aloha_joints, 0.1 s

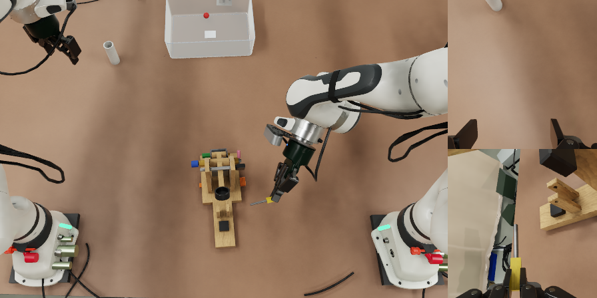R joints 61 -1 -11 -151 63 115 -80, 74 -146 171, -72 42 -56, 64 8 -76, 12. L joints -68 -35 48 -134 28 109 -9, 426 443 332, 0 0 -100, -41 -91 0, 78. Camera -239 -15 1154, 42 1 -91, 0 -100 -1
[-1.193, -0.617, 0.830, -2.347, 0.490, 1.897, -0.151, 0.88, 1.062, -0.012, -0.191, -2.635, 1.102, 2.014, -1.399, 0.13]

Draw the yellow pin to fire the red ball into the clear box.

[-1.193, -0.617, 0.830, -2.347, 0.490, 1.897, -0.151, 0.87, 1.098, -0.379, -0.043, -2.812, 0.964, 2.249, -1.195, 0.00]
